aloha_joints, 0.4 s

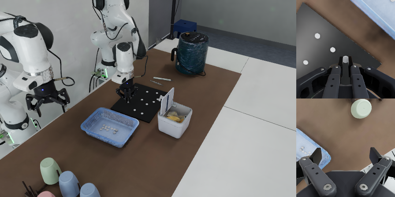R joints 1 -24 -6 -122 -2 99 38, 430 -444 321, 0 0 -100, -66 -75 0, 88. L joints -23 15 -23 -113 9 128 0, 461 16 96, 2 1 -100, -73 -68 -2, 13. Camera 1109 -836 943, -40 68 -62, 85 52 1
[-0.395, 0.267, -0.398, -1.964, 0.151, 2.225, -0.004, 0.15, 0.019, -0.417, -0.102, -2.136, -0.042, 1.730, 0.671, 1.00]

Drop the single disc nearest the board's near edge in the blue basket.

[-0.608, 0.587, -0.394, -1.463, 0.237, 2.015, -0.192, 0.00, 0.019, -0.417, -0.102, -2.136, -0.042, 1.730, 0.671, 1.00]
